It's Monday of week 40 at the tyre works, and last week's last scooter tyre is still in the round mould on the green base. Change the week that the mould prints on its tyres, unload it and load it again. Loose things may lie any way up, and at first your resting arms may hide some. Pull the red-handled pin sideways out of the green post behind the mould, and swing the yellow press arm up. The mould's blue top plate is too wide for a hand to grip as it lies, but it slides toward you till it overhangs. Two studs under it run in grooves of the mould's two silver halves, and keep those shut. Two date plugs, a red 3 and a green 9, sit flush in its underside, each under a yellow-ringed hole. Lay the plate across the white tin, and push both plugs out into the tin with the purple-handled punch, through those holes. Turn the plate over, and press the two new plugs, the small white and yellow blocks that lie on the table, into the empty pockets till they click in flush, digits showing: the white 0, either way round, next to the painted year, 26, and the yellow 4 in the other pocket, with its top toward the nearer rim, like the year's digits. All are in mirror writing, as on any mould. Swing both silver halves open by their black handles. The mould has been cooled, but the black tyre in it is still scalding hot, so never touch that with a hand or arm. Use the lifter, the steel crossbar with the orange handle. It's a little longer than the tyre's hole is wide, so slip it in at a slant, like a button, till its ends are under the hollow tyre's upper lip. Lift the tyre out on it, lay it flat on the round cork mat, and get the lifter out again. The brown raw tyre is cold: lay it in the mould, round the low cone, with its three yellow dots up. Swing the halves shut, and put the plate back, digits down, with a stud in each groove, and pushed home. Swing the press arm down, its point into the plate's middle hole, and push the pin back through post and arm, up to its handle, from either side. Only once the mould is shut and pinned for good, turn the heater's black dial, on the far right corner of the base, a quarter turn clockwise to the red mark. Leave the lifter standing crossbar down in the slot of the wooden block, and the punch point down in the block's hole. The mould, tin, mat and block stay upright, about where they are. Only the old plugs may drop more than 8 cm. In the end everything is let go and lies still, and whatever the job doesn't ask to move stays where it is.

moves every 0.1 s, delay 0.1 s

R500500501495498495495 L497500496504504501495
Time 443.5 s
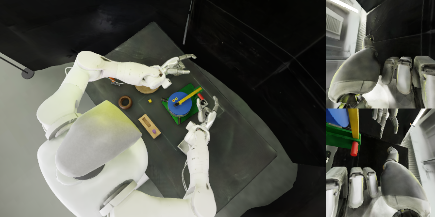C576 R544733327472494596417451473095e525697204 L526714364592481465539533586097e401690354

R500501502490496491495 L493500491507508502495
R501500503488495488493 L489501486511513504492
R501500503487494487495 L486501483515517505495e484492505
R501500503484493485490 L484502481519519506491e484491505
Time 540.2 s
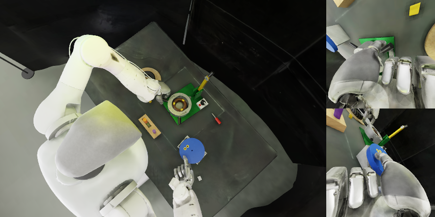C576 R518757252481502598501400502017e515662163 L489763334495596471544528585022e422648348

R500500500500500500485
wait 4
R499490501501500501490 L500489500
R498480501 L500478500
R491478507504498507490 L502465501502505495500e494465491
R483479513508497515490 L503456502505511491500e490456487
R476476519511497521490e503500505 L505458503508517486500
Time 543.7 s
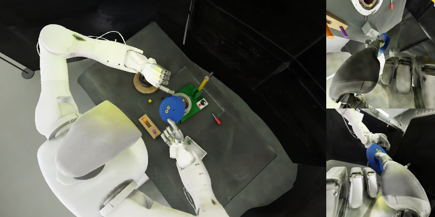C576 R494715297456442568552421466017e530663194 L498703326572563471552423463031e389650357

L502508484
L502508484e496519504
L501507487e493523505
L500507491
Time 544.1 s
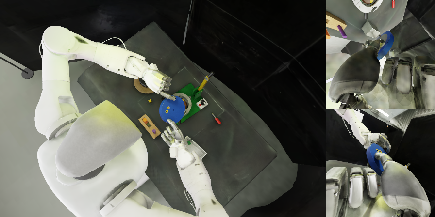C576 R494715297456442568552421466017e530663194 L499706319572564472552424462031e389653358

L501504493500500500489
L500502494500500500489
L500501497e496509501
Le496509501
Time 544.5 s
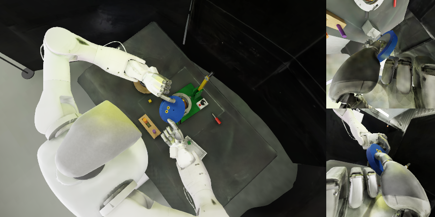C576 R494715297456442568552421466017e530663194 L499707317572563472552424462021e389656358

L499501500500500500479
L500500500500501500479
L500501500500500500485
L500501500500500500485
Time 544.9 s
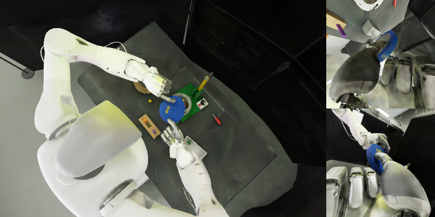C576 R494715297456442568552421466017e530663194 L499707317572563472552424462018e388657358

L499500500500500500485
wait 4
R500500500500500500514 L500501500
R499500499500500500507
R499500498500500500514
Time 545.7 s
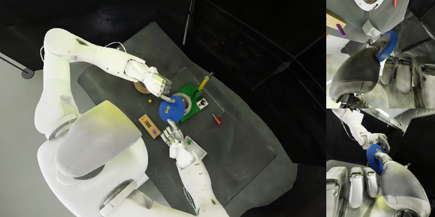C576 R494715297456442568552421466022e530663194 L499708317572563472552424462018e388658358

R499500498500500500509 Le496509501
R499499498500500500509 L504499506e498511501
R500499499500500500506 L507499514
R500500500 L505502511495498502490
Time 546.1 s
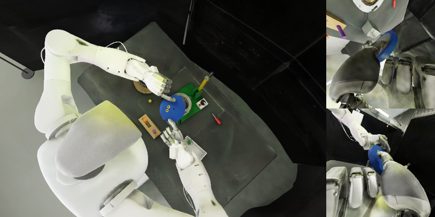C576 R494715297456441568552422466032e530663193 L501708320572564472552424462018e387661359

L502506505491496503490
R494501490 L498513500485492504490e492520501
R490502481 L495516497480489505490e488525500
R496506477500499495500 L492520497476487508490
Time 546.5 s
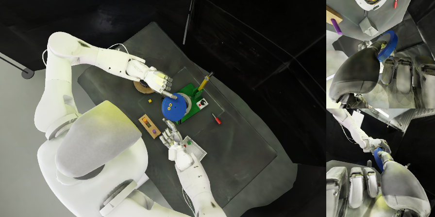C576 R491715293456442568552422466033e529663189 L500712321572562467560422484018e386666359

R503509475500498491500 L493520496474486509490
R516514470500497482500 L493519496473486509490
R526518466500497475500 L494516497473486510490
R529520466500497472500 L494514497474487511490e488519497
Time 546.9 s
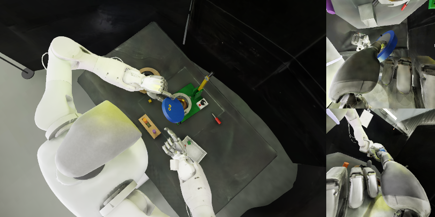C576 R497721280439455566532411468033e524664177 L498720319571557458569434528018e383673358

R528520467499497470500 L495514497474487511490e488519496
R527520469499498469500e469517454 L495514498473487512490
R526519470499499469500 L496512498473488512490
R525519470498500470500 L496511498474489513490
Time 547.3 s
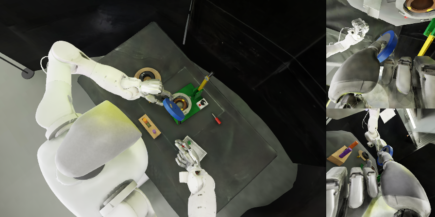C576 R508730266423489563489405471033e512669160 L496725319570551450570464562018e379679357

R524519472499499470500 L496511497474489513490
R523520472498498469500 L496511498474490513490
R522520471497498469500 L496511498473490514490
R522521471497498470500 L496509498473491514490e492508497
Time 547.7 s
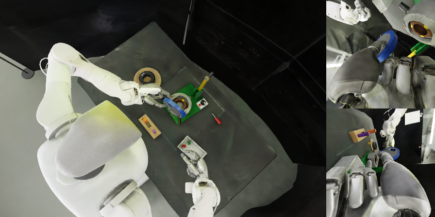C576 R518739253425528560448419473033e497679148 L494730318569544442561507579018e377681356

R522521472497497470500 L497509498474492514490e493508497
R521522472497496470500e483495491 L497510498473492514490
R520522471496496470500e488488492 L497509498473492514490
R519524470494494471500 L497508498473493514490
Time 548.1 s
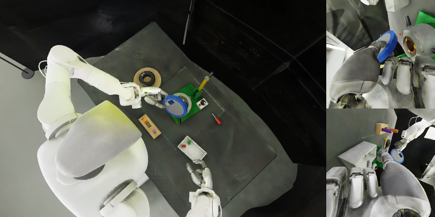C576 R527749241443562553418449472033e487681143 L493734318568534435546550574018e375684355

R520524471494493471500 L497508498473493513490
R520524472495493472500 L497508499473493513490
R518524473495492474500e504485499 L497508498472494513490
R515520477495492479500e511482501 L498507498472495513490
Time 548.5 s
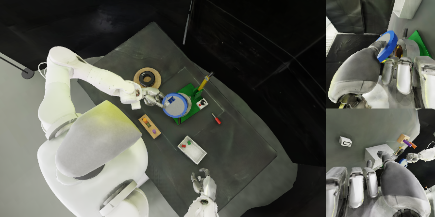C576 R536759229470585542408485465033e484678141 L492737317570519431526583549018e374685355

R511518481495493483500 L498507499472495512490
R508512487497496488500 L499507499473496511490
R505508492498497492500 L499507498475496510490
R503504496499498496500e508492503 L499512498480497507490
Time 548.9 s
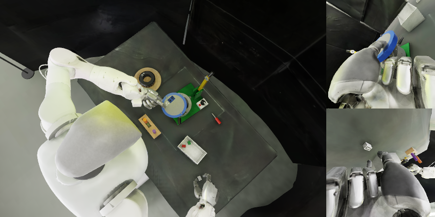C576 R539765223484592536409500459033e487674142 L491741317572503431507599513018e375687354

Re509491503 L499519499485498505490
L499518499492499503490
L500516499e508501501
L501508499e506498502
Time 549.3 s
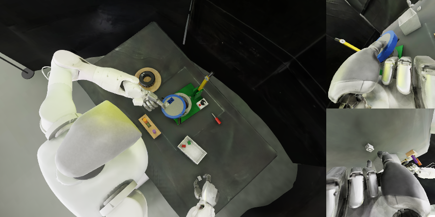C576 R539765222484592535409501458033e489673142 L490749317573498432502600499018e376690354

hold
hold
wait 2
L500502500
L500504500
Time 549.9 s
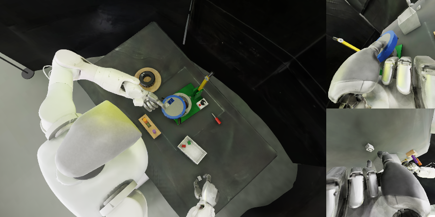C576 R540765222484592536409501458033e489673142 L491749317574498432503600499018e377689354

L500504500
L501503500
L500504500501500500490
L500503499
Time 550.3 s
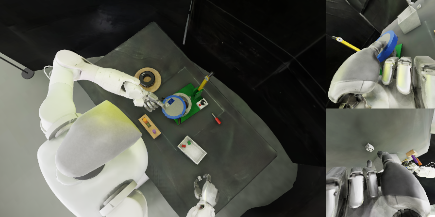C576 R540765222484592536409501458033e489673142 L491750317574498432503600500018e378690354

L500503500
L500504500
L500504500
L500504500
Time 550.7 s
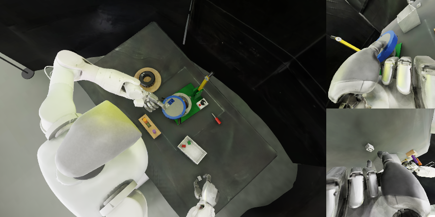C576 R540765222484592536409501458033e489673142 L491752317574498432502600500018e379690354

L500503500e504496502
L499501499e503496502
hold
L499500500500500501514
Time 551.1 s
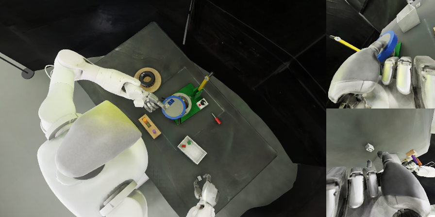C576 R540765222484592536409501458033e489673142 L491752316574498432503600500018e379690354

L499500500500500501507
L498500500500500500513
L498500500500500500507
L498500500500500500508
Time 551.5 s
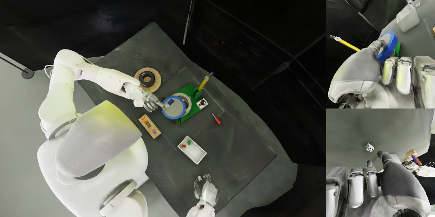C576 R540765222484592536409501458033e489673142 L491752316574498432502600500027e379689354

L498500500500500500505
hold
hold
hold
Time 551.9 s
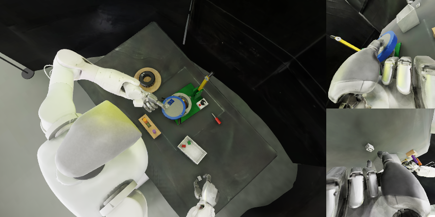C576 R540765222484592536409501458033e490673143 L490752317574498433502600500031e378689354

hold
R500507501500500500496
R500515501
R500518501500500500495
R500518501
R500515501
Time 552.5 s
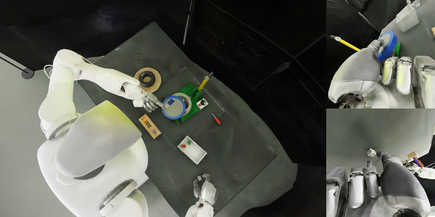C576 R540772223485592536409501458028e495673145 L490752316574498432502600500031e378689354

R500512501
R500506503500500500488
R499501504500500500488
R499500503
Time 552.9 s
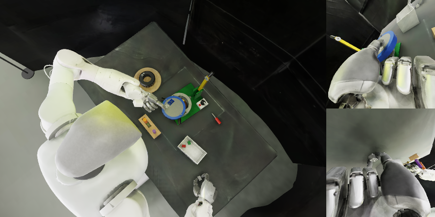C576 R539775224485592536409501459015e499673148 L490752316574498432502600500031e378689354

hold
R500500500500500500485
R500500500500500500485
R500500500500500500489
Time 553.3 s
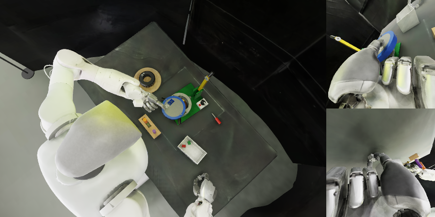C576 R539775224485592536409501458014e498673147 L490752316574498432502600500031e377689354

R500500500500500500489
R500500500500500500489
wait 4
R500488500 L490500502
R500476500 L479500505
R497467513500502506490 L478492507502501500500
R494462528501503513490 L482483507504502499500
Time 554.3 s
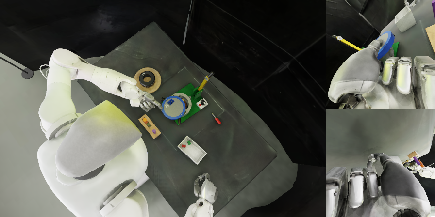C576 R539766226481592536409497460014e494673145 L484751318573499432502600501031e373686354

R492460540502503517490 L487490509514507497500
R491460546503503520490 L490502510522512496500
R490460549503503520490e525495514 L491506509525514495500
R490461550502503520490e529493518 L491508509525514494500
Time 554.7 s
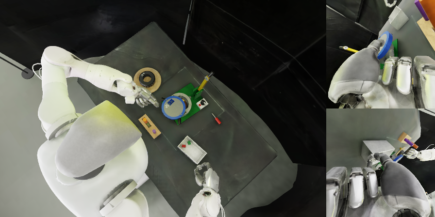C576 R536749245459581541411473464014e498673147 L478750321562516423510595528031e369682354

R485467552502501517490 L493507509525514493500
R484469554502499512490 L494506508525514493500
R480476556502497507490 L495505506524515492500
R477482558502495503490 L496504506523516492500
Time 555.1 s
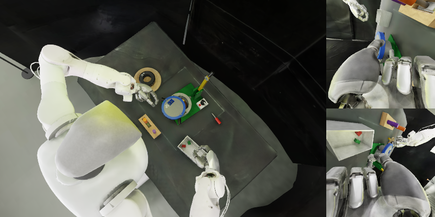C576 R529736268444570543418457463013e511669159 L476753324548539421530577556031e368680354

R474490558501492497490 L496504506523516491500
R471497558501491492490 L496504505523516491500
R468504557501489487490 L497504505523517491500
R467508555501488484490 L498503505522518490500
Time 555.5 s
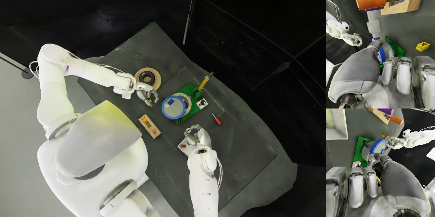C576 R517734292447576538419466453013e525665180 L474754326535560428555549568031e368678354

R466511555501488482490 L497504504521518490500
R466512555501487482490 L497504504521519491500
R467511552501487483490 L497503505521519491500
R468511549501488483490 L497503504520520491500
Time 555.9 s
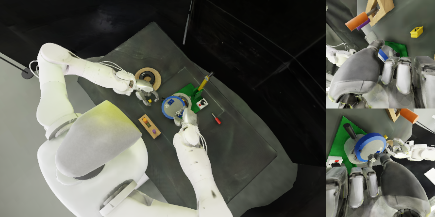C576 R504739315463588531422489438013e531664207 L472756328526577442579518559031e369677355

R474512539501491487490 L498504504519521491500
R479512530501493490490 L498503504519521492500
R489514516500496495490e492493531 L498503504519521492500
R495516504e494493520 L498503504518522492500
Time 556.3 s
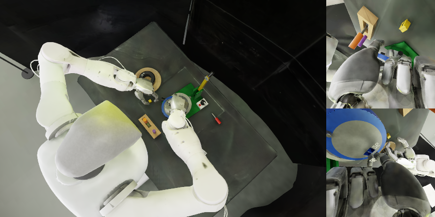C576 R496745328473592528428500431013e529664225 L471758329520589459594494532031e370677355

R500508501 L498503503518522493500
R499502500 L499503504518523494500
L499503504518524495500e512493504
Re497490507 L498503504517524495500
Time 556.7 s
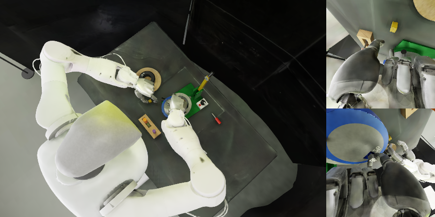C576 R496747328473592528428500430013e528662229 L469760330517596478598481494031e373675356

Re496487509 L499503504517524496500
L499503504517524497500
L499503504516524498500
L498503504516525498500
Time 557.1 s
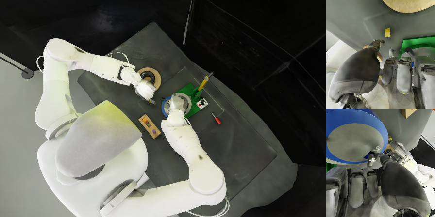C576 R496747328473592528428500430013e527659231 L468762332516599496588484455031e379672358

Re496490507 L499503504516524499500
Re495488509 L500503504515522501500e525481503
L500502503512518501500e526478503
L501500504510515500500
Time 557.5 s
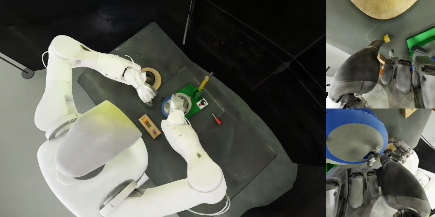C576 R496747328473592528428500430013e526656233 L467764334517598512568497427031e386668359

L501500503507511500500
Re495490508 L501500502505507500500
Re495490508 L500500500502504500500e511489500
Le506493500
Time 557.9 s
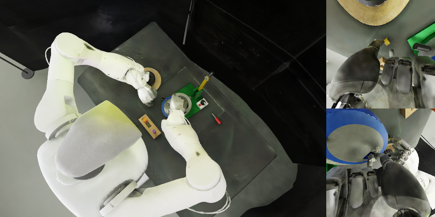C576 R496747328473592528428500430013e525654235 L466764335519597517559503419031e391664359

hold
hold
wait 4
R500501500500501499490
R500503500
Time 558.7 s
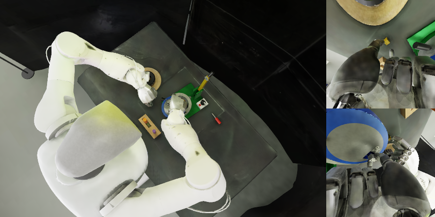C576 R496747328474592528428501431013e524653236 L467764335519597517559503419031e392663359

R500503499499501499490
R500503499e494491509
R500503500e493490511
R500502501
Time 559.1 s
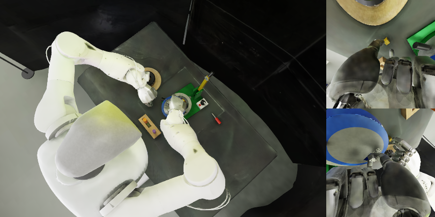C576 R496748328475593528427500431013e523652238 L467764335519597517559503419031e392663359

R500503500
hold
Re497496504
R501500499500500500514e496494505
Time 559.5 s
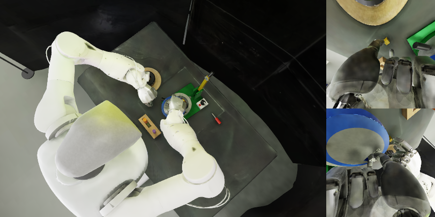C576 R496749328474593528427501431013e522651239 L467764335519597517559503419031e392663359

R502500498500500500508
R501500498500500500511
R501500499500500500505
Re496495504
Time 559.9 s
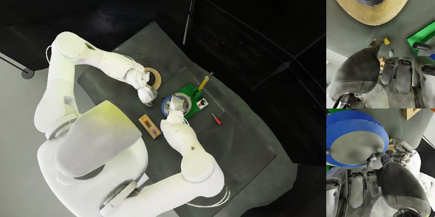C576 R496749327474593528427501431022e521650240 L467764335519597517559503419031e392663359

Re496495505
hold
hold
hold
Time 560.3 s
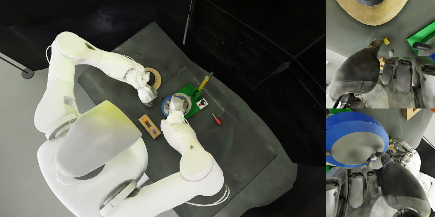C576 R496749327474593528427501431022e520648241 L467764335519597517559503419031e392663359

R501495500500499499500
R501489500501498498500
R500489501501498498500
R500494502502496497489e494490505
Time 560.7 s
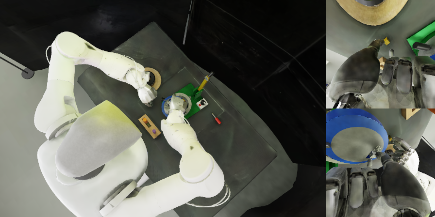C576 R496746327476593528429503430022e520646241 L467764335519597517559503419031e392663359

R500497502504493495489e492491508
R500498502505492494495
R500499502504492494500
R501498503505490492495
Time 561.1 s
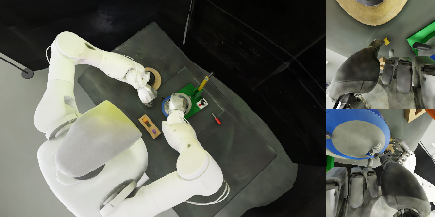C576 R496745328480593531437512423012e517644243 L467764335519597517559503419031e392663359

R501497504507488490495
R500498503506490492493
R500499502504493495500
R500504502501497498500e506509496
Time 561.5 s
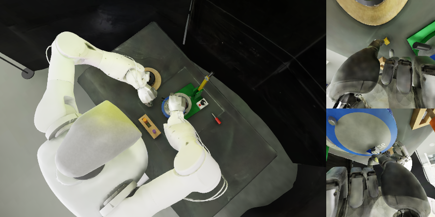C576 R497744329486592536451525417000e516644244 L467764335519597517559503419031e392663359

R500508501e508513496
R500508499
R500506500
R500506500
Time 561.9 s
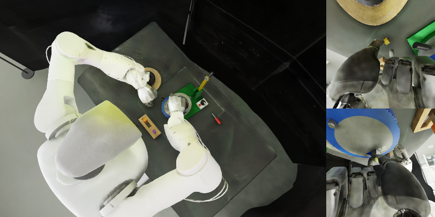C576 R497747329486592536451525416000e518647244 L467764335519597517559503419031e392663359

R499506500
R499506499e505509496
R500507498e506510495
R500508497
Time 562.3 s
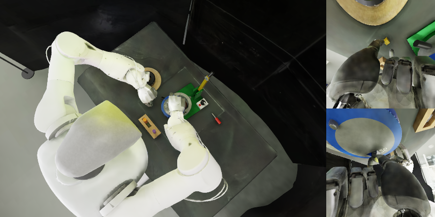C576 R496747331486591538452527417000e519649243 L467764335519597517559503419031e392663359

R500509496
R501503495
R501497495
R500492496
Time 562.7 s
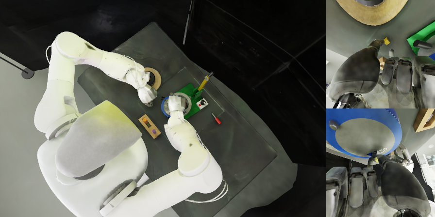C576 R497747329486592536451526417000e519648242 L467764335519597517559503419031e392663359

R500488500
R500487501
R500493500
R500498500
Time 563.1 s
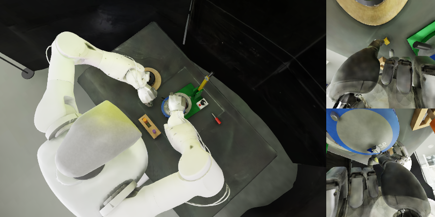C576 R497743329486592536451525416000e519645241 L467764335519597517559503419031e392663359

hold
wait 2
R498501499
R497503499
R497503499
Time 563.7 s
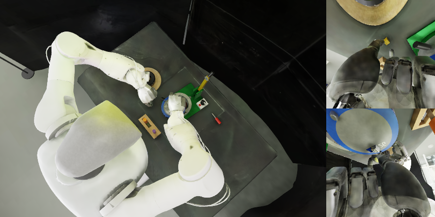C576 R496744329486592536451525416000e519645241 L467764335519597517559503419031e392663359

R498503499
R498503499
R498503500
R498503500
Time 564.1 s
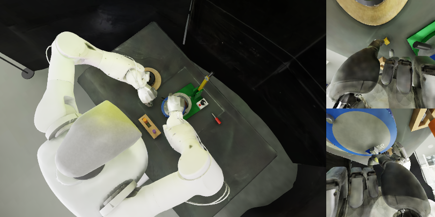C576 R495745329486592536451525416000e519646242 L467764335519597517559503419031e392663359

R498502499
R499503499
R500503500
R500503500
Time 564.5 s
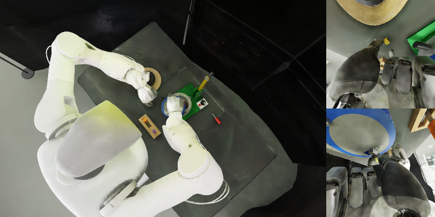C576 R494746328486592536451525416000e519647242 L467764335519597517559503419031e392663359

R500503500
R500504501
R500504501
R500502500
